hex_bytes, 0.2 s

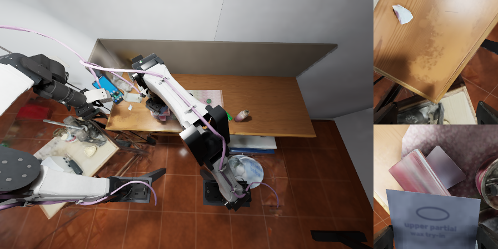R -126 469 244, -10 99 4, 55 2 83, 66. L -391 436 210, 12 99 6, 50 -1 -87, 62. Camera 579, 0 95 31, 100 0 0

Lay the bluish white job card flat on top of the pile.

82E7C68608077EC7D150A8008008008008008004E2
